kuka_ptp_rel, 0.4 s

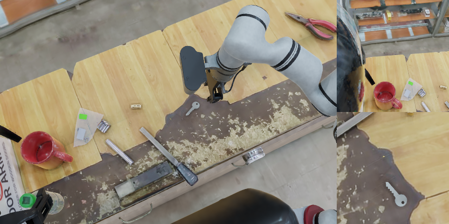R joints 52 93 -98 -80 -126 -106 145, 376 -193 75, 7 7 -100, 96 -28 4, 37. L joints -5 -11 21 119 48 98 -238, 239 233 413, 56 -8 -82, -13 -99 1, 63. Camera 135 44 911, 27 -13 -95, -43 -90 0

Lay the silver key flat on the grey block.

R: PTP_REL {A1 4.24, A2 1.88, A3 -2.79, A4 4.72, A5 -0.61, A6 -0.58, A7 -1.99}
R: GRIP(36.0)
